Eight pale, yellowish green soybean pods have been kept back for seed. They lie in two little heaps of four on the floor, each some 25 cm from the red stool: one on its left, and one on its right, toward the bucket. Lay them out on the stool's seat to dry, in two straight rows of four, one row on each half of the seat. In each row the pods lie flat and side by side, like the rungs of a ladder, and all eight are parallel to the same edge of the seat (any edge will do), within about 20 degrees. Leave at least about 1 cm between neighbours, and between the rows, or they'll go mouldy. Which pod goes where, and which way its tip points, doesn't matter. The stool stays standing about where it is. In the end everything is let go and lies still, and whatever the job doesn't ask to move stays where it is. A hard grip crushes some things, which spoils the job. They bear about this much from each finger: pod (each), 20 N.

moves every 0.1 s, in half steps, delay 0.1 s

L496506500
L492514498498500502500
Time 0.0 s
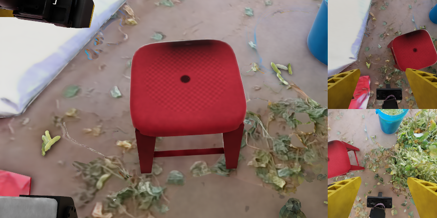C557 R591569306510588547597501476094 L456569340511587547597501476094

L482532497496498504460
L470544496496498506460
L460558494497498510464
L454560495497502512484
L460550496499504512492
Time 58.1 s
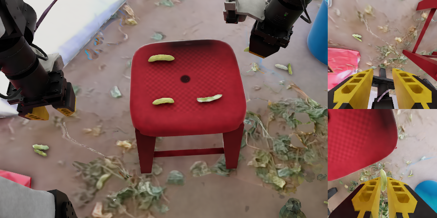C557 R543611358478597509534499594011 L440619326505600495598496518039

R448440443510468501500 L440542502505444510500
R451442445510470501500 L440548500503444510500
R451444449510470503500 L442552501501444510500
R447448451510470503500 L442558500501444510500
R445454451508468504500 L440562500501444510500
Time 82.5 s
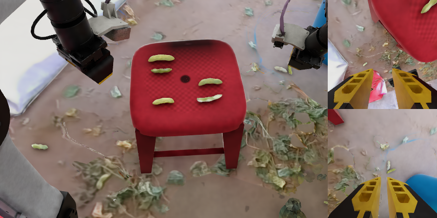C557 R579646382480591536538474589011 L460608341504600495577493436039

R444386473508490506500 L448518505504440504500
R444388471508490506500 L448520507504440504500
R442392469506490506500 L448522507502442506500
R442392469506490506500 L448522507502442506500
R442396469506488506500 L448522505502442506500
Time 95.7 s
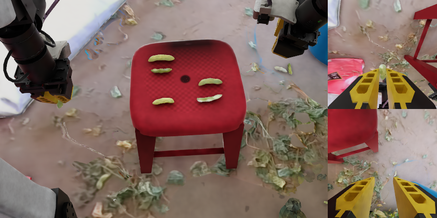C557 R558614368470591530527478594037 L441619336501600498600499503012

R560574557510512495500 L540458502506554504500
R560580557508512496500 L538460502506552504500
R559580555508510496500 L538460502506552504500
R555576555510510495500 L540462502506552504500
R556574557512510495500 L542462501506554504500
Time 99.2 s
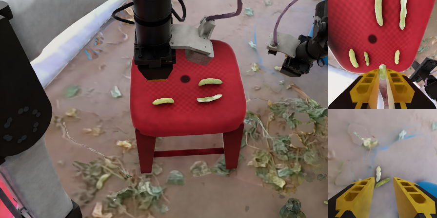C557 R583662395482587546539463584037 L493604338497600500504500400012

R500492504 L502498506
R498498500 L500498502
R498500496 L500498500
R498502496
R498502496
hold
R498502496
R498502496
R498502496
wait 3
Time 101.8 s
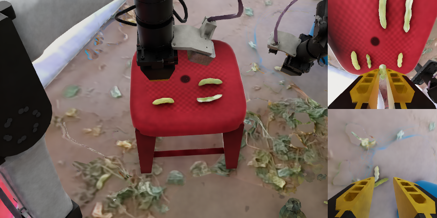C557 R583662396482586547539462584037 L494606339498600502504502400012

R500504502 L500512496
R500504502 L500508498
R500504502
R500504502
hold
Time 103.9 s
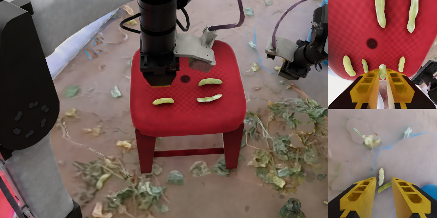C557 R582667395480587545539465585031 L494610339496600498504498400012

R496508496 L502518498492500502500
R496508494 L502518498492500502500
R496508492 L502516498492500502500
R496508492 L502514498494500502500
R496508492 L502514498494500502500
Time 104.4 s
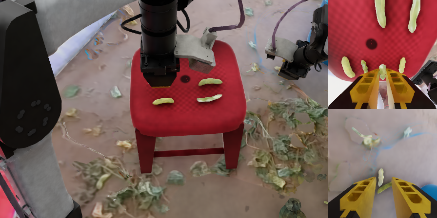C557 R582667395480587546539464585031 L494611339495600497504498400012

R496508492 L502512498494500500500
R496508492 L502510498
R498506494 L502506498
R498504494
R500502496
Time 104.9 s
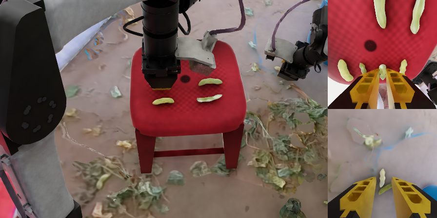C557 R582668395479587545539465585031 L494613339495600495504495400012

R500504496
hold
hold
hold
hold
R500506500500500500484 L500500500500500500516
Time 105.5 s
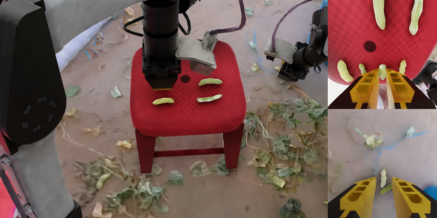C557 R582668394479587545540466585031 L495613338495600495504495400012

R500510500500500500484 L500500500500500500516
R500508502500500500491 L500500500500500500510
R500506504
R500504504
R502504504
R502504504502500500492
R500504504502500500492
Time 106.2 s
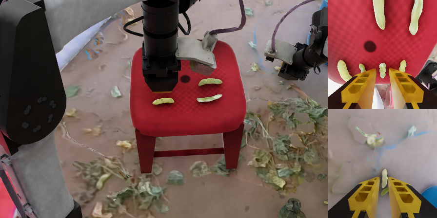C557 R581669394479587544540466585016 L495613338495600495504495400027

R500504502500500500495
R500504500
R500504500
R500504500
R502504500
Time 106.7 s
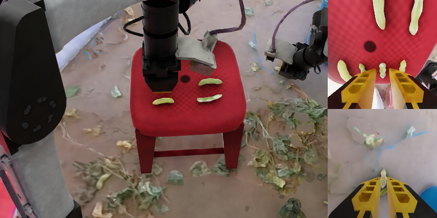C557 R582669394478587545540466585011 L495613338495600495504495400027

R502504500
R502504500
R502504500
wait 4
R502480504504500498500 L500490500502500500500
R502458508506500498500 L500478500504500498500
R504434502 L496468500
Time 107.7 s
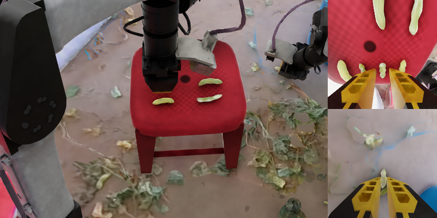C557 R582669394478587545540466585011 L495613338495600495504495400027

R506410498504500498500 L494456502506498498500
R503384486502500500500 L486450503508494496500
R499358478500500500500 L476450499510492495500
R499346480 L470450500510492495500
R495338476506500500500 L460446498512488493500
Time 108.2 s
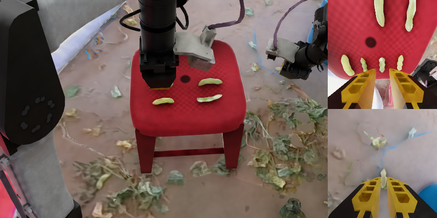C557 R581664391478588541541470586011 L493609338495600495506495400027

R488348465502498502500 L454448497514486493500
R481358453498498504500 L450450497513484491500
R484388465 L462464494512488493500
R474392460498496504500 L459470492512488495500
R465392454498494504500 L455472493512486495500
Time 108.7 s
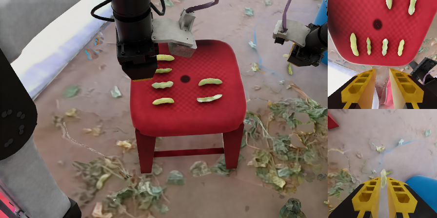C557 R580646386477589539541472587011 L486602338499600500514500401027

R456384443496492506500 L446468495514482493500
R461388458502492504500 L460470500516486493500
R452384461504490504500 L462472498516486493500
R443388455502488506500 L462476500516486493500
R436390442496488506500 L452474503518482493500
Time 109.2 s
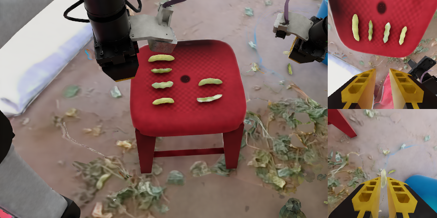C557 R575636379474590535539477589011 L477599337500600503523503403027

R449404453498490506500 L464474506518486495500
R445402451500488506500 L468474504518486495500
R441404447498486506500 L464478504518486495500
R430400438496484506500 L452478503520482495500
R441408449498486504500 L464478504518486495500
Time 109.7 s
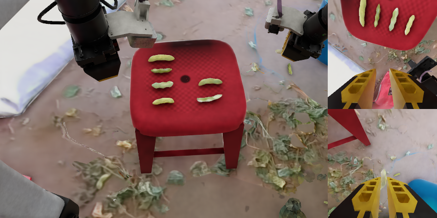C557 R566628372470591528534483592011 L469597336502600508533507406027

R437404450500486504500 L468476506520486495500
R437404448500484506500 L466478508518484497500
R429398444500482506500 L456478507518480497500
R441402455502486506500 L466480506518486497500
R437400456504484506500 L466480504518486497500
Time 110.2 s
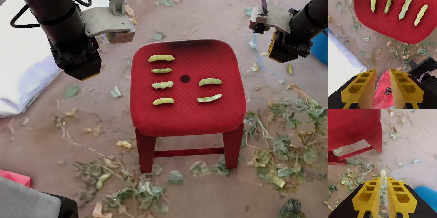C557 R555621365466592520527490596011 L461595336502599514543511411027

R433400454504482506500 L462480504518484499500
R425398446502480506500 L454478505518480499500
R437406454504484506500 L466480506516486499500
R433406452504482506500 L468480506516486499500
R433410450504480506500 L466482506514486499500
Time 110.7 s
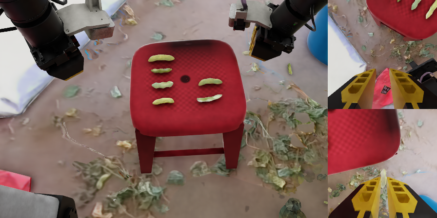C557 R542615360462592513518494598011 L454593335501598518552515416027

R423408447502478504500 L460480504514482499500
R437420454504482506500 L470482504514488499500
R435432452502482504500 L476482503514490501500
R443446453498484504500 L478482503512490501500
R443444457500484504500 L476482503512490501500
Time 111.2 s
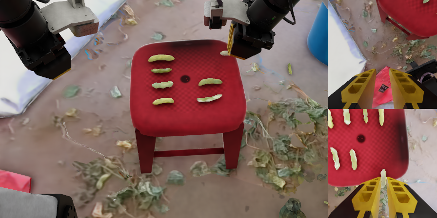C557 R529609355460592507507495600011 L448592335499598520560516421027

R456450467502486504500 L480484505510492501500
R460472468500488504500 L482482505510492501500
R468486470498490502500 L484482505510494501500
R472490474498490502500 L482480505510492501500
R472492476498490502500 L484480505510494501500
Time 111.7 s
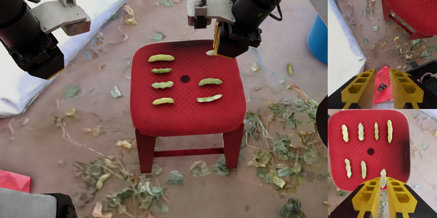C557 R522605352460591505500494600011 L445592335498598520563516424027

R481492477498492502500 L488480505510496501500
R485496481498494502500 L490480507512496501500
R489500481 L488480507512496501500
R489502483 L486478507512494501500
R489500485502496504500 L486478507512494501500
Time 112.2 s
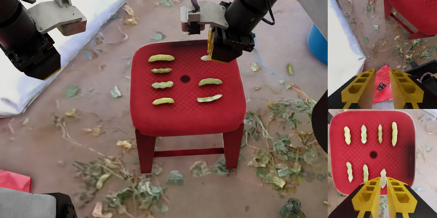C557 R520607351460592502498497600011 L444592335498598519565516426027

R489490489504496504500 L488478507512496501500
R491480491506496506500 L492478506512496501500
R491468491508496506500 L494478506512498501500
R491468487506496506500 L494478506512498501500
R493466484504496504500 L494478506512498501500
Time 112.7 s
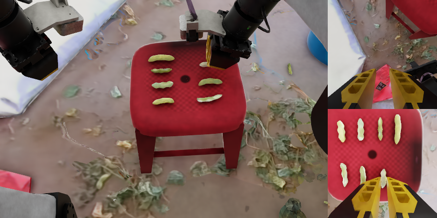C557 R519612351460592501498498600011 L443592335498598519566516427027

R493464484504496504500 L496480506510498501500
R493464484504496504500 L498484506508500502500
R493464488506496504500 L498492506
R495466488506496504500 L498498504
R497470490504498504500
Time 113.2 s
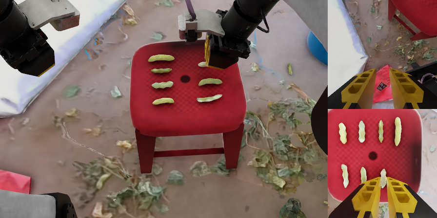C557 R518610350459591502497497600011 L442589335497597523567519428027

R500484492
R502502496
R502512498
R502512500
R502512502
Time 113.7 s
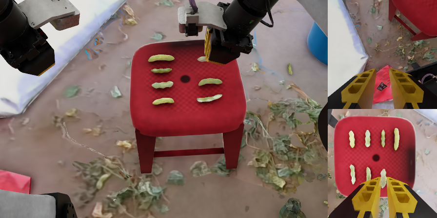C557 R518606349457590504496494600011 L442589335497597524567520428027

R502510502
R502510502
R502510502
R502510502
R502510502
R502508502
R500506504
R500506504
R500506504
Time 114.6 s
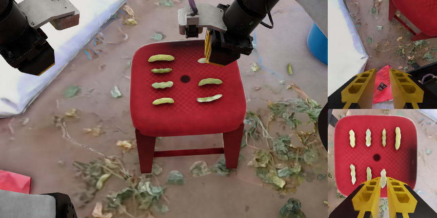C557 R518606349458591503496495600011 L442589336497597524567520428027

hold
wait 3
R502506504502498496500
R504512504502496494500
R506510506502496494500
R506512506504496494500
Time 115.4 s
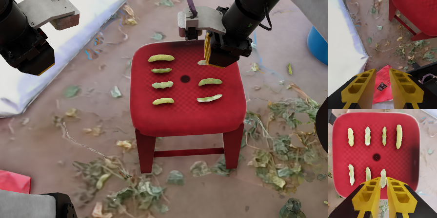C557 R518608349458591501495496600011 L442589336497597524567520428027

R506512506504494494500
R506510506504496494500
R506512504502496494500
R506514504
R506514502500498496500
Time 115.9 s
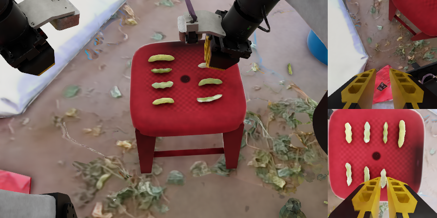C557 R518610349459591500493497600011 L442589336497597524567520428027

R506514502498500496500
R506512502
R504512500
R504504502
R504498502
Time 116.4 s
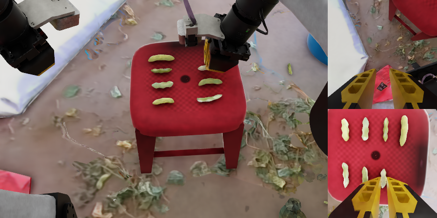C557 R518612349460592499492498600011 L442589336497597524567520428027

R504498504
R504498502
R504498502
R504498502
R504498502
R504498502
R504498502
R502498502
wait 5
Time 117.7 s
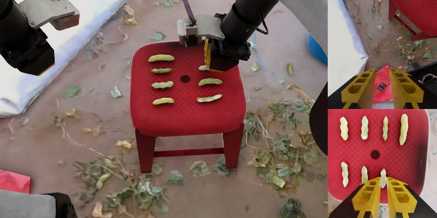C557 R519612350461592499492498600011 L442589336497597524567520428027

hold
R500500500500500500518
R500500500500500500518
R498498500500500502512
R496498498
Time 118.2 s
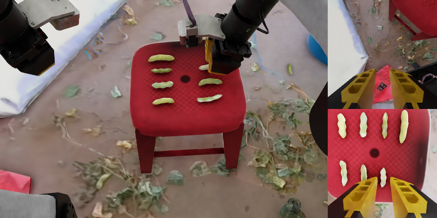C557 R519613350463593500492497600026 L442589336497597524567520428027

R494498498
R494498498
R494496498
R496498498
R496498498
R496498498
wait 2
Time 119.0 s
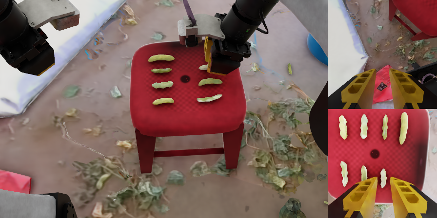C557 R519612350461592499492497600026 L442589336497597524567520428027

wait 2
R502480498502500500500
R502462498504500500500
R512440501508506502500
R522422505512512501500
R549434509508526500500
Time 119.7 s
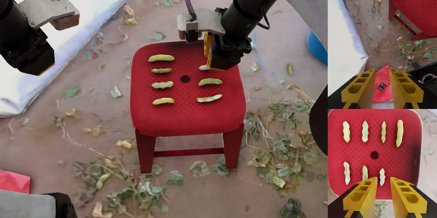C557 R519609350460592502492495600026 L442589336497597524567520428027

R571438518504538498500
R586456527502548496513
R588474533498550492513
R582496531493552490508
R576506533493552490500
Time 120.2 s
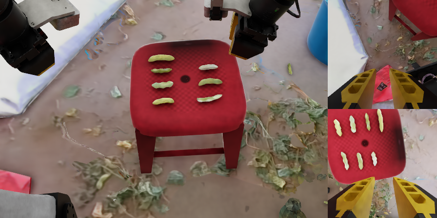C557 R531603355462592511515495599037 L442589336497597524567520428027

R574524538494554492500
R577538541494556492500
R579550547496558492500
R579552551498560492500
R575552556502560492500
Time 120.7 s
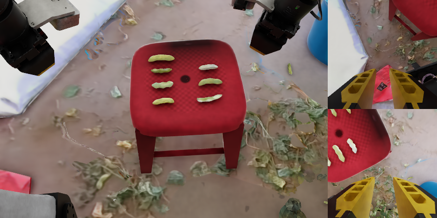C557 R545607360468593517545499589037 L442589336497597524567520428027

R574552558504560492500
R574556558504560494500
R574558560504560494500
R576564562504562496500
R576572562504562496500
